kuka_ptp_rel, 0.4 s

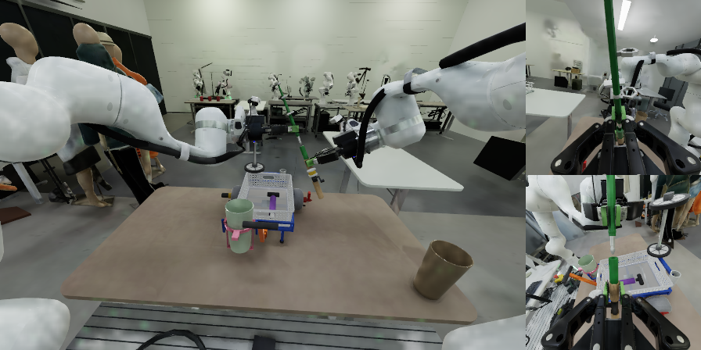R joints -9 1 13 -115 66 101 -97, 536 -160 289, -5 90 -43, 97 -7 -25, 21. L joints 10 22 -42 -96 -94 118 105, 567 -104 399, -5 -99 9, -97 7 25, 12. Camera -102 -27 571, 88 4 -47, 6 -100 1

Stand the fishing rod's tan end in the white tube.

R: PTP_REL {A1 -0.07, A2 -0.03, A3 0.06, A4 0.00, A5 0.00, A6 0.00, A7 0.00}
R: GRIP(0.3)
L: PTP_REL {A1 -0.40, A2 0.35, A3 -0.04, A4 -0.68, A5 -0.47, A6 0.35, A7 1.20}
L: GRIP(0.3)
